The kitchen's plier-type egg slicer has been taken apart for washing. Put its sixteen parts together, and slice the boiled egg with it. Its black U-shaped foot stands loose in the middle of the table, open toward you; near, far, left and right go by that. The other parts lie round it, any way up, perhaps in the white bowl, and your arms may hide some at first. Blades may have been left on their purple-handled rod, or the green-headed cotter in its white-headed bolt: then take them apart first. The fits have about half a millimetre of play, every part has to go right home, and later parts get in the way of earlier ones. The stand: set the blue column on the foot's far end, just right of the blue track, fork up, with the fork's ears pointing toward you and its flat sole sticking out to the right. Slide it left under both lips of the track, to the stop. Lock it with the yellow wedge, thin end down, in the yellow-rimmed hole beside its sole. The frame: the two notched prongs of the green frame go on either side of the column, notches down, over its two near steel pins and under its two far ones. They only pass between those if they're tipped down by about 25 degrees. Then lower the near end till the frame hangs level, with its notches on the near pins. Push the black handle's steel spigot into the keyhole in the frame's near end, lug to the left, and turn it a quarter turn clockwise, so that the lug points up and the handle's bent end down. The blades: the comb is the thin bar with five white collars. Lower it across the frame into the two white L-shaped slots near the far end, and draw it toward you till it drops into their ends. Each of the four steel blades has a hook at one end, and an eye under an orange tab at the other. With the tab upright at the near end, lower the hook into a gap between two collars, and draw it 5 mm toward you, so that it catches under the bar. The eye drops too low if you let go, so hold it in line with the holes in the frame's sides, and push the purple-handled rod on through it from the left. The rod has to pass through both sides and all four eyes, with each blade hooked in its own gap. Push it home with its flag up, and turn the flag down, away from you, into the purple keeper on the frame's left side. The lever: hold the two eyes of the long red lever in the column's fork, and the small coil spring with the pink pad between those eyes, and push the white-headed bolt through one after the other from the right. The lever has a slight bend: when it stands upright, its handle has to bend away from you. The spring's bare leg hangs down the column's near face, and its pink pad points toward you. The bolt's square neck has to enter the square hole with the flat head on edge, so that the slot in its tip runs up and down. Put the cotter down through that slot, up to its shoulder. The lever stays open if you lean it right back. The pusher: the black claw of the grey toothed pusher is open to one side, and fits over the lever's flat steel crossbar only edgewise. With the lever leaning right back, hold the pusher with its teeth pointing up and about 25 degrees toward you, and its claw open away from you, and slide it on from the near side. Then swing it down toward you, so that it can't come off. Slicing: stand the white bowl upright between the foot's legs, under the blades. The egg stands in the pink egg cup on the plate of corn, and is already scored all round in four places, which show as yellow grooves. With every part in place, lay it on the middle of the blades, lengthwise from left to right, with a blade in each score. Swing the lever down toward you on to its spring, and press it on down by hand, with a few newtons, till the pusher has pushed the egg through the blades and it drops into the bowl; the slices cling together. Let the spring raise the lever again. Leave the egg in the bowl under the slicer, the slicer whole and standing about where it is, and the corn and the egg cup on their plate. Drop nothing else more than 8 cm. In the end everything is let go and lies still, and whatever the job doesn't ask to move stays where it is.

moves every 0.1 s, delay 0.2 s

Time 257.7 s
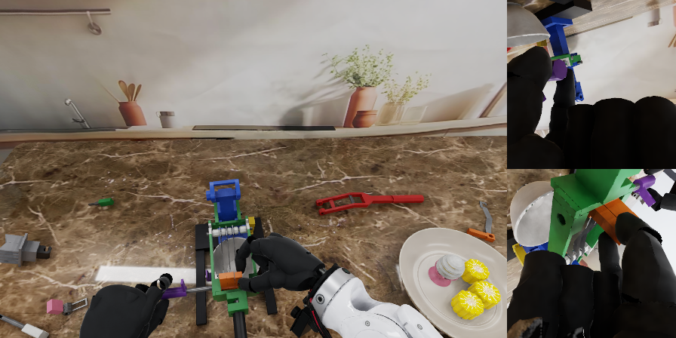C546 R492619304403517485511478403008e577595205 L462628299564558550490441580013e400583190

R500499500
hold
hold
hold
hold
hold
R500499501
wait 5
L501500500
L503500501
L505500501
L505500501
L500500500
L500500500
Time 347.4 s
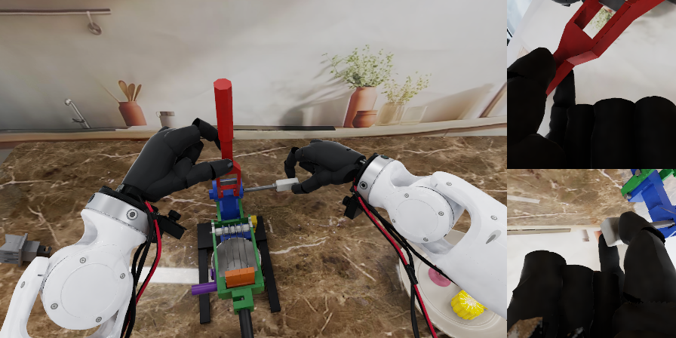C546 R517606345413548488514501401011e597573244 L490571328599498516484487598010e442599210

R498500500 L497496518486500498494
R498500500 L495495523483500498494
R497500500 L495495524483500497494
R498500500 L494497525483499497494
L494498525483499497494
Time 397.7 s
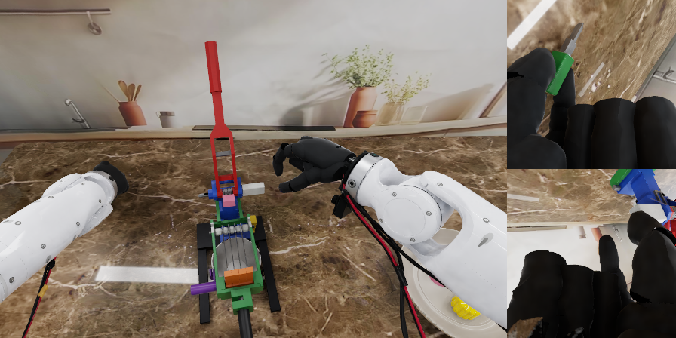C546 R512603344412547489513501401022e595575244 L405649366474596495486502599010e411573259

L535466488503500481494
L536466488504499480494
L536468486503499480494
L535468486503499481494
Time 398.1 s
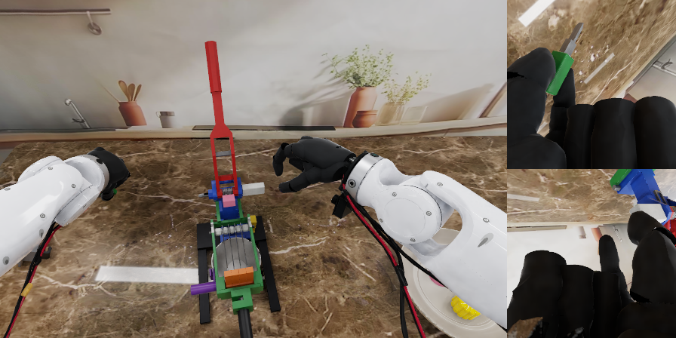C546 R512603344412547489513501401022e595575244 L416635362496600497485502599010e401572252

L534467486503499481494
L534468485503499481494
L533468486503499481494
L534469485503499481494
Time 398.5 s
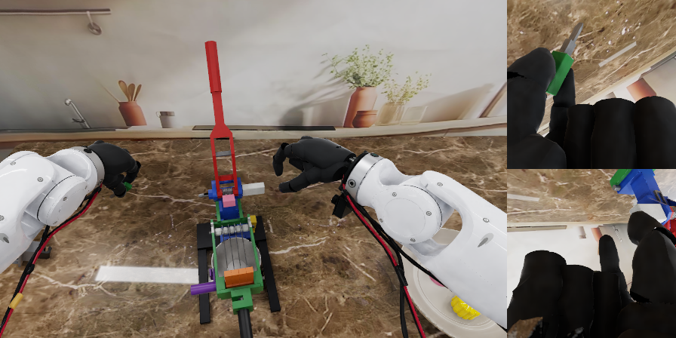C546 R512603344412547489513501401022e595575244 L431623355524597500484504599010e396573245

L533468485503499480494
L533469485503499480494
L532468486503498481494
L534469485503498481494
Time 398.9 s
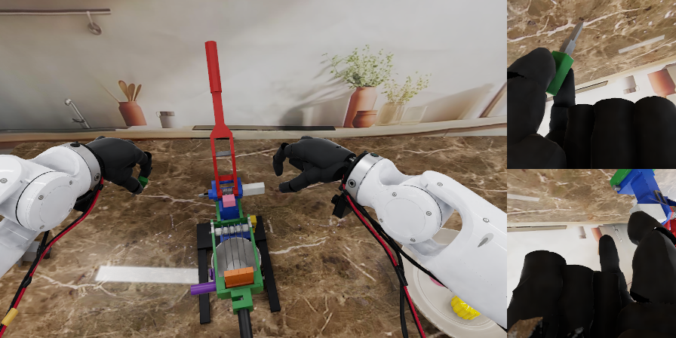C546 R512603344412547489513501401022e595575244 L445611349550586503484505599010e395576238

L535468485503499480494
L534469485503499480494
L533469486503498481494
L534470485503498481494
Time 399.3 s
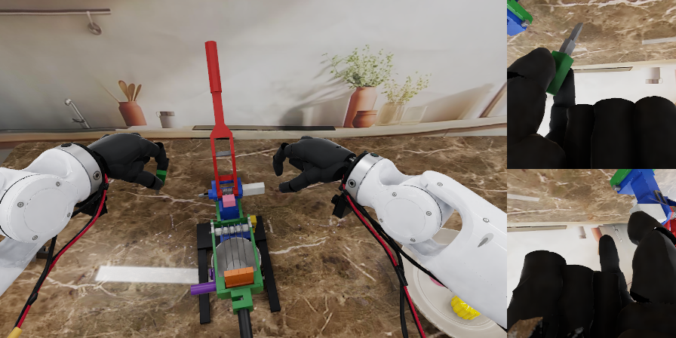C546 R512603344412547489513501401022e595575244 L459599342572569507484507598010e396580233

L528477489502499485494
L519487494501500490494
L513491497501499493494
L510493498501499494494
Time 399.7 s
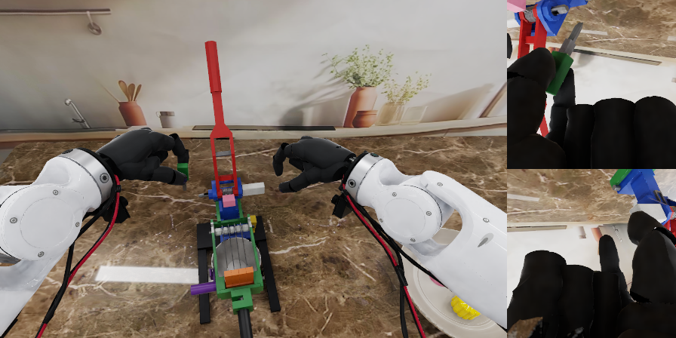C546 R512603344412547489513501401022e595575244 L471590337586550510484509598010e401585229

L509494498501500495494
L504496499501500497494
L503499501
L503502503
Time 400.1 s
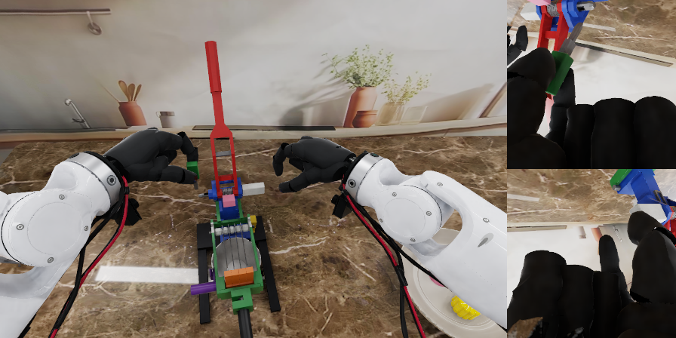C546 R512603344412547489513501401022e595575244 L476588336589544510484509598010e404587228

L504504504
L504505504
L503504503
L502502502
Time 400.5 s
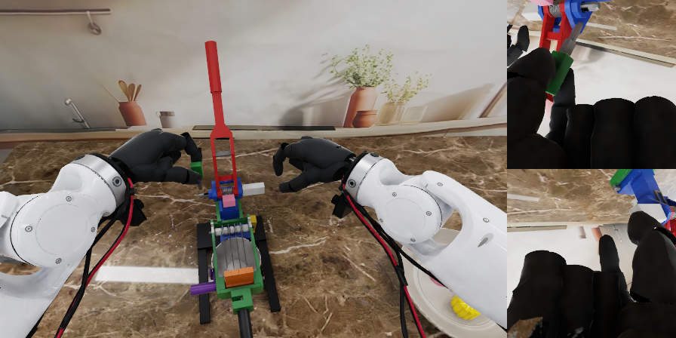C546 R512603344412547489513501401022e595575244 L477589337590543510484509598010e405588228

hold
hold
hold
hold
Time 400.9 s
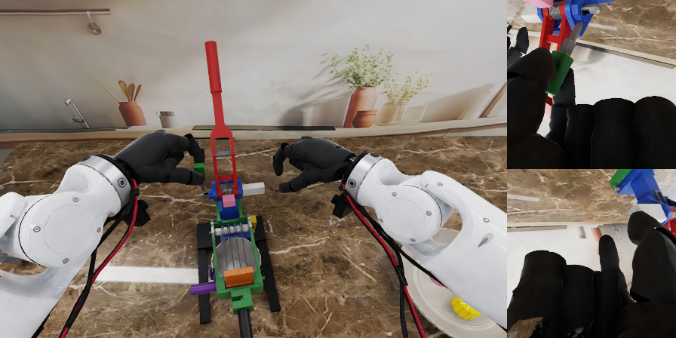C546 R512603344412547489513501401022e595575244 L478590337590543510484509598010e406588228

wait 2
L500503500500499500494
L501506500500498501494
L502508499499498501494
L503508499500498501494
L501505500
L501503499
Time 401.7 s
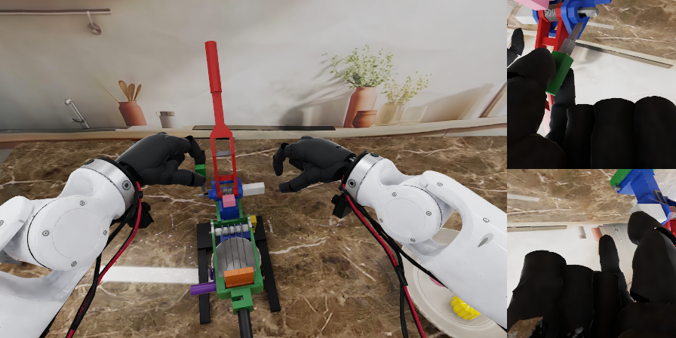C546 R512603344412547489513501401022e595575244 L478592338589544513482508598010e406589228

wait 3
L501501499
L501500499
hold
hold
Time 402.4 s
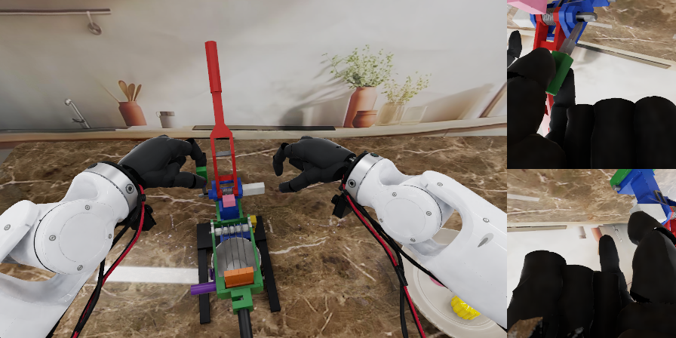C546 R512603344412547489513501401022e595575244 L478593338589544514481508598010e407589228

hold
L500502499
L500504499
L500505500
L500506500
L500507500
L499509500
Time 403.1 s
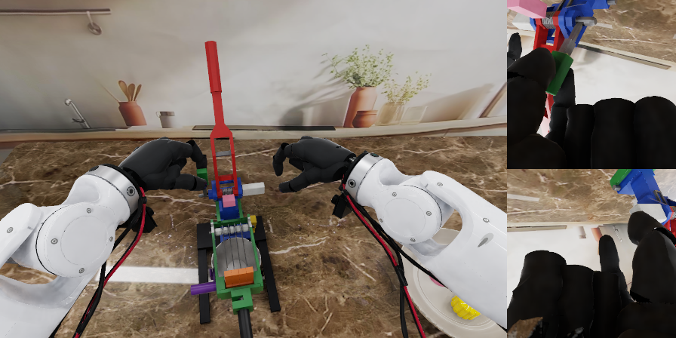C546 R512603344412547489513501401022e595575244 L479594337589544514481508598010e407589227

L499510500
L499508500
L499507501
L499508501
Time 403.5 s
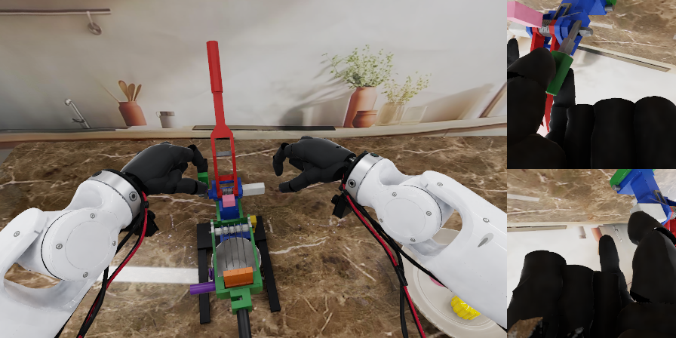C546 R512603344412547489513501401022e595575244 L479596337589544514481508598010e407589226

L499505500
L499503500
hold
hold
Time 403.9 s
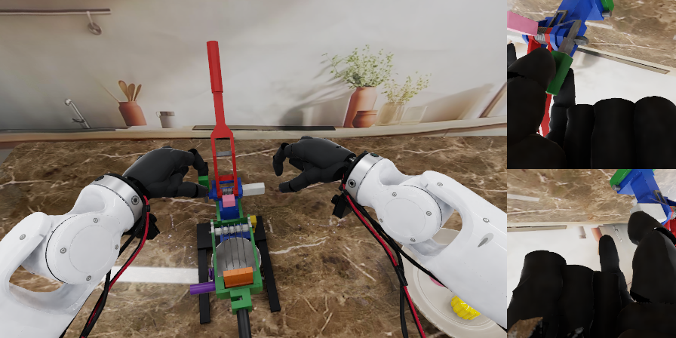C546 R512603344412547489513501401022e595575244 L479598337589544514481508598009e407590226

L500495500
L500490500
L500485500
L499484501
L499487502505501499495
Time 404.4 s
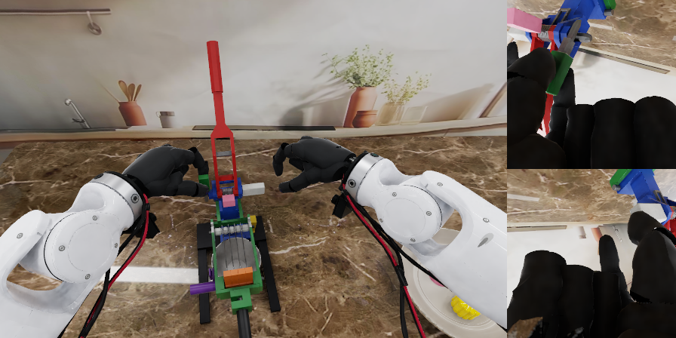C546 R512603344412547489513501401022e595575244 L479597337589544513481508598009e407590226

L499491503510503499495
L498498502506502500495
L496502501
L498500501
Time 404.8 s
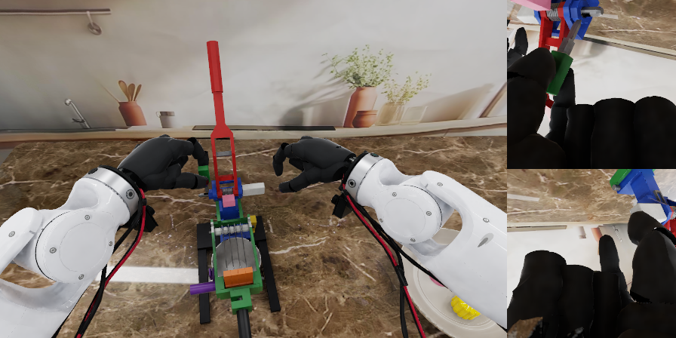C546 R512603344412547489513501401022e595575244 L479592337589542515484501599009e407589226

L498500501
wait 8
L499502500
L499504500500499500495
L499506500
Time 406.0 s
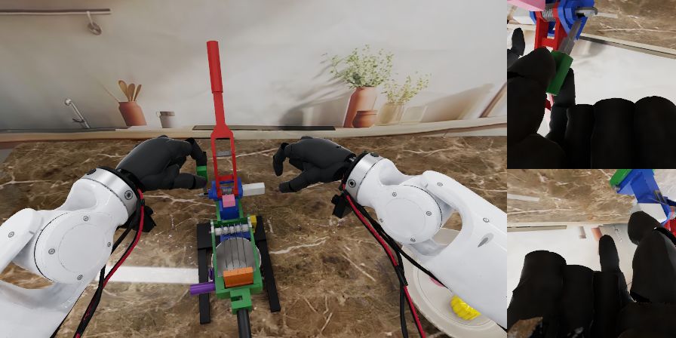C546 R512603344412547489513501401022e595575244 L479592338589543515484500599009e406589226

L501507500
L501508500
L502510499
L502511498
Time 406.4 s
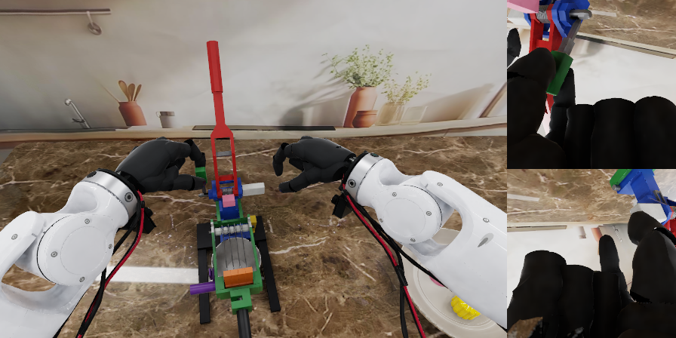C546 R512603344412547489513501401022e595575244 L478594338589542516482499598009e407589225

L503512497
L500500500500500500495
L500500500
hold
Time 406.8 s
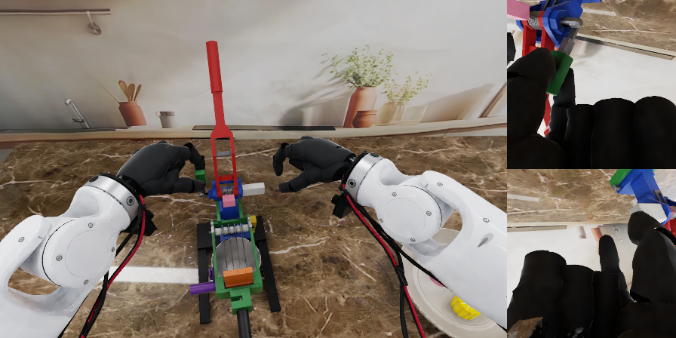C546 R512603344412547489513501401022e595575244 L477596339589543517482499598009e407590225

hold
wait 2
L501496500
L501491500
L501487499
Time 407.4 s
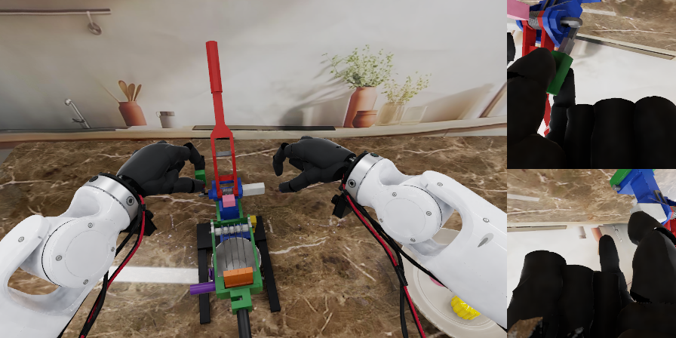C546 R512603344412547489513501401022e595575244 L477596339589543517482499598009e407590225

L502486499
L503490498
L505494496
L503497496
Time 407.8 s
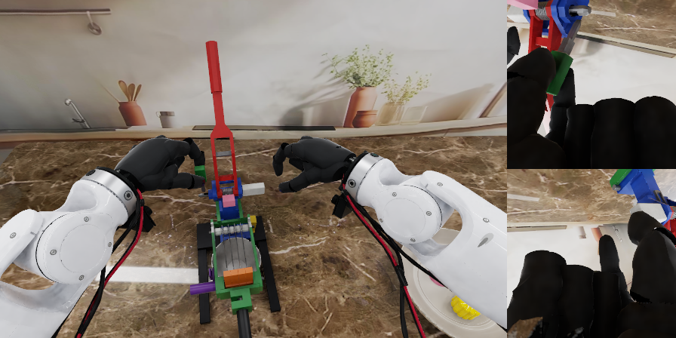C546 R512603344412547489513501401022e595575244 L478592338589543517482500598009e407589226

L503501497
L501503499
L501504500
L501505500
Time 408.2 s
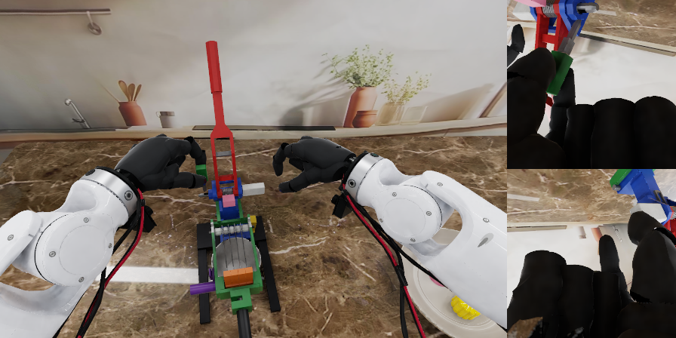C546 R512603344412547489513501401022e595575244 L478591338589542517482499598009e407589225

L502503499
L501502499
hold
hold
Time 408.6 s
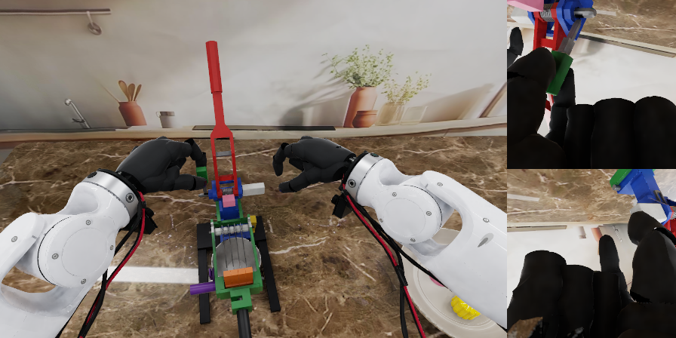C546 R512603344412547489513501401022e595575244 L478593338589542517482499598009e407590225

hold
L501501500
L501502500
L501503499
L501503499
L501503500
L501502500
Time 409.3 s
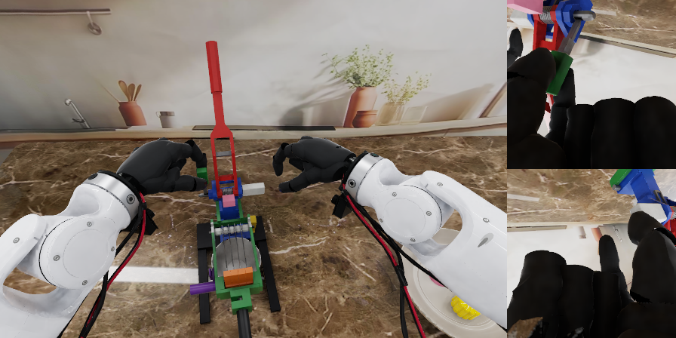C546 R512603344412547489513501401022e595575244 L479593337589542517482499598009e407590225

L501502500
L501502500
L501502500
hold
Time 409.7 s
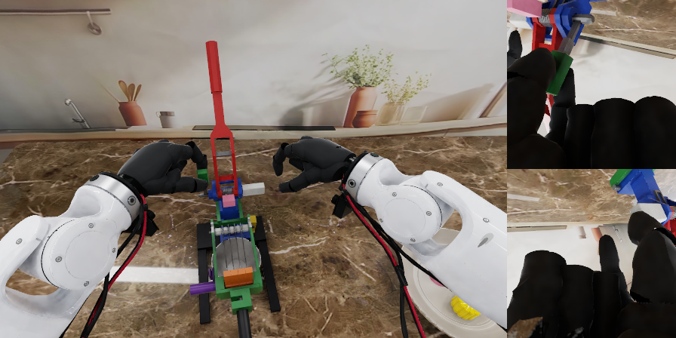C546 R512603344412547489513501401022e595575244 L479594338589542517482499598009e407590225

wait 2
L500503499
L500505499
L500506500
L500506500
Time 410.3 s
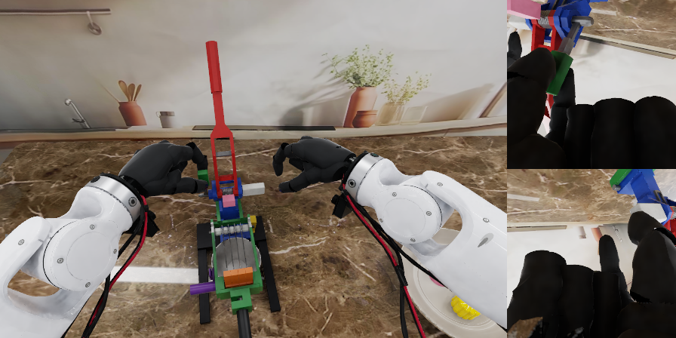C546 R512603344412547489513501401022e595575244 L479595338589542517482499598009e407590225

L500506499
L500506499
L500505500
L500505500
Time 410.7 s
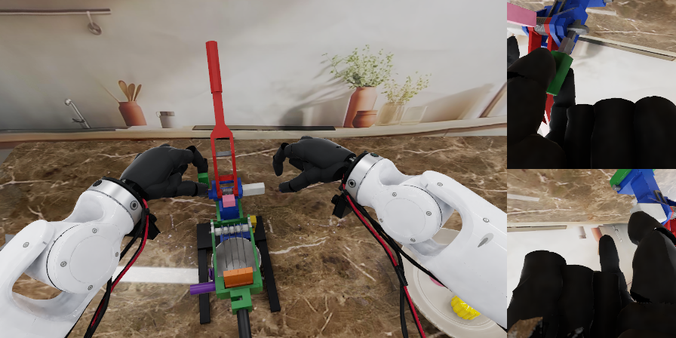C546 R512603344412547489513501401022e595575244 L479597338589542517482499598009e407590224

L500504499
L500504499
L500503499
L500502500
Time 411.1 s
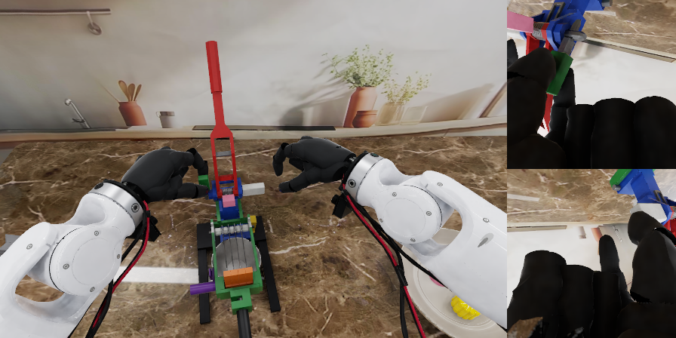C546 R512603344412547489513501401022e595575244 L479598338589542517482499598009e408590224

L500502500
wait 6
L500500500
hold
hold
hold
L500500500500500500514
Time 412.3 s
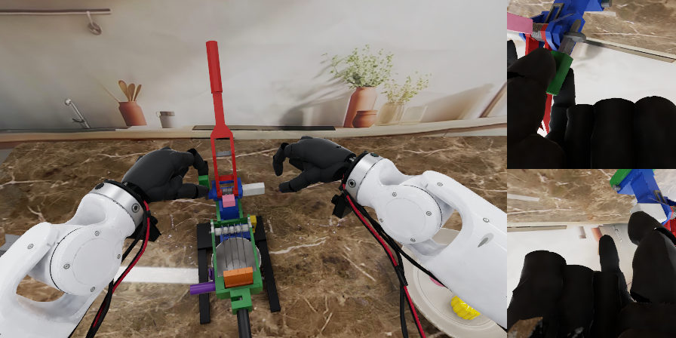C546 R512603344412547489513501401022e595575244 L479598338589542517482499598009e408590224

L500500500500500500511
L500500500500500500507
L499498501
L499498501
L500498501
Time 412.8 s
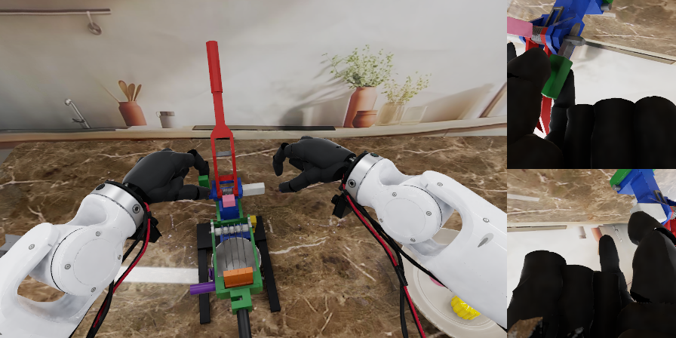C546 R512603344412547489513501401022e595575244 L479599338589543516482500598014e408590224

L496499500501500500510
L492500499501500500510
L488493499501499500506
L487485499
L484475498
L480471498
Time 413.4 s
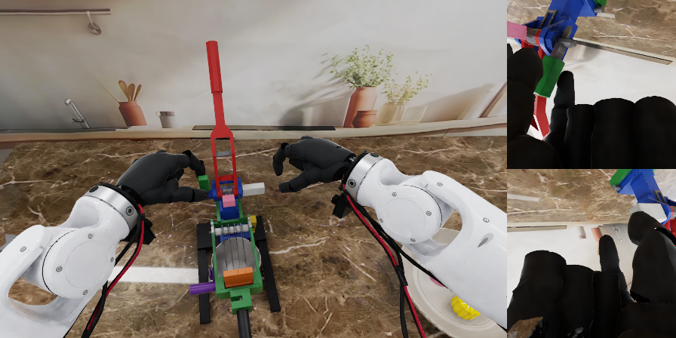C546 R512603344412547489513501401022e595575244 L476599337589543516482500598023e406589223

L486478500
L495490501
L500497500
L500497500
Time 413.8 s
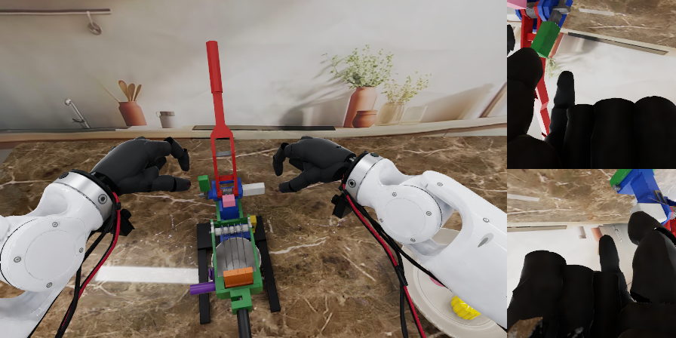C546 R512603344412547489513501401022e595575244 L470592336589543517482499598023e402587222

L500496500
L500496500
L499497501
L499497501
L499497501
L499497501
L499497501
L499497501
L499497501
L500498500
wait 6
L489506499498500508500
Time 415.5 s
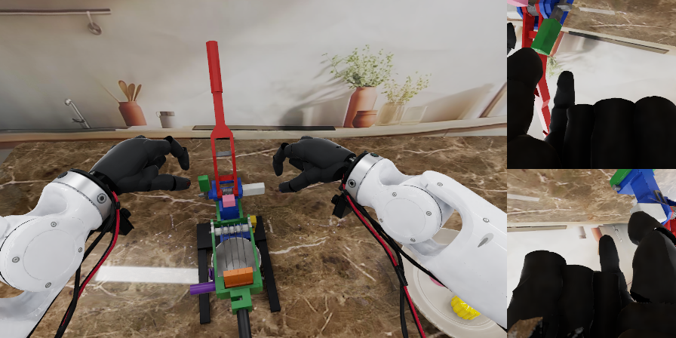C546 R512603344412547489513501401022e595575244 L470591336589543517482499598023e401587222

L478513499497500516500
L474514499497500519500
L476515498497501519500
L476515497497501519506
L475515497496500519506
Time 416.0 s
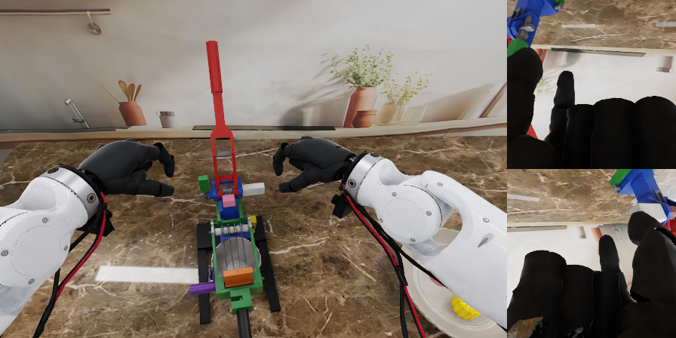C546 R512603344412547489513501401022e595575244 L462596336577561516482498598023e396582223

L476515497496500519500
L476514498497501519500
L476515498497501519500
L475516498496501520500
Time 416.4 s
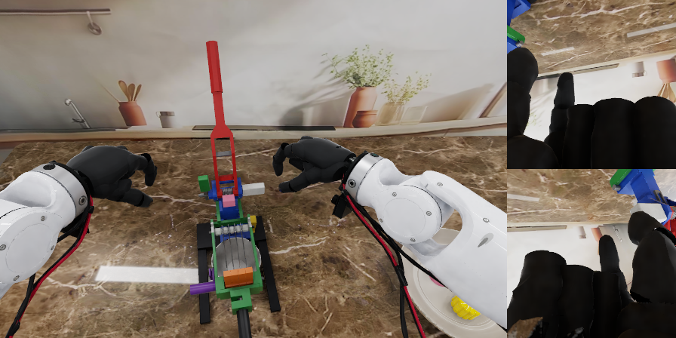C546 R512603344412547489513501401022e595575244 L451602335557581512482498598027e390576226

L475517497496500520506
L475516498496500519506
L476517497496500519505
L474516498496500519500
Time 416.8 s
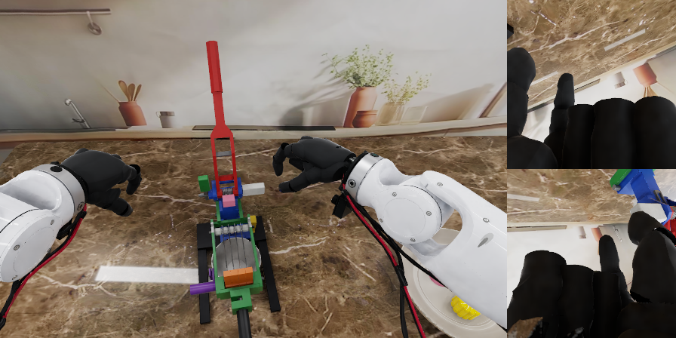C546 R512603344412547489513501401022e595575244 L440608334532594508483497599031e386571228

L475517497495501519500
L474517498496500519500
L475517497496500519500
L475518497496500519500
